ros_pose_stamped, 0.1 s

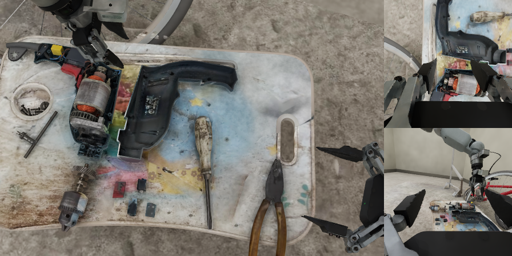R 320 -89 250, 25 96 16, 96 -27 10, 92. L 581 184 144, -2 -40 -92, -100 8 -1, 54. Camera 117 71 960, 37 0 -93, -1 -100 0
right_pose: {position: {x: 0.3201, y: -0.0895, z: 0.2496}, orientation: {x: -0.491, y: -0.423, z: -0.626, w: 0.434}}
right_gripper: {position: 0.0917}
left_pose: {position: {x: 0.5811, y: 0.1840, z: 0.1440}, orientation: {x: 0.664, y: -0.719, z: 0.142, w: 0.148}}
left_gripper: {position: 0.0538}

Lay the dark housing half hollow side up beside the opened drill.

right_pose: {position: {x: 0.3202, y: -0.0897, z: 0.2498}, orientation: {x: -0.491, y: -0.423, z: -0.626, w: 0.434}}
right_gripper: {position: 0.0922}
left_pose: {position: {x: 0.5797, y: 0.1858, z: 0.1440}, orientation: {x: 0.664, y: -0.719, z: 0.140, w: 0.149}}
left_gripper: {position: 0.0545}
